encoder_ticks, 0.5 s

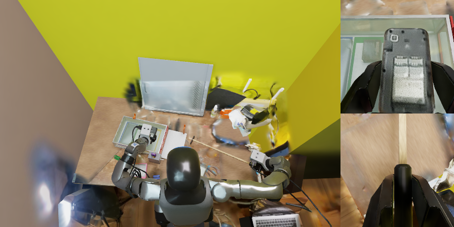R joints 55 -97 -17 24 56 -30 64, 137 -362 118, 23 39 -89, 86 -51 -1, 18. L joints -36 61 -18 -13 -79 56 27, 338 168 90, 67 -21 -71, -29 -96 1, 57. Camera -143 41 1156, 50 1 -87, -3 -100 -2
2676,944,1859,2320,2688,1704,2773,18,1643,2739,1842,1906,1146,2680,2350,57

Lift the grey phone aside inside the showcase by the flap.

2676,944,1859,2320,2688,1704,2773,0,1659,2731,1829,1917,1182,2653,2327,16
